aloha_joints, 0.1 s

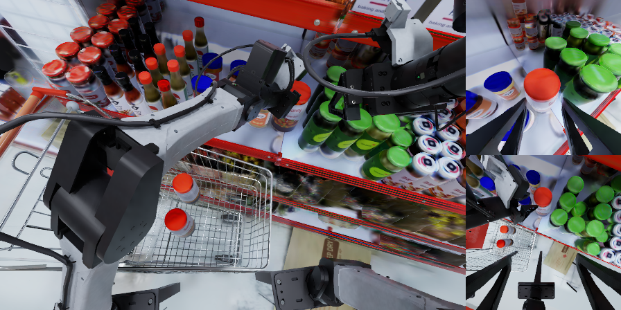R joints -12 78 97 -84 -7 -12, 277 -269 311, 45 2 -89, 2 -100 -1, 98. L joints -42 127 102 -6 12 7, 440 -222 166, 47 -72 -51, -83 -56 1, 54. Camera 61 -9 583, 45 -11 -88, -12 -99 6
[-0.741, 2.224, 1.778, -0.108, 0.207, 0.115, 0.55, -0.204, 1.354, 1.696, -1.462, -0.114, -0.202, 1.00]

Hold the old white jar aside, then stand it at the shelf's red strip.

[-0.745, 2.255, 1.820, -0.110, 0.197, 0.118, 0.96, -0.204, 1.354, 1.696, -1.462, -0.114, -0.202, 1.00]
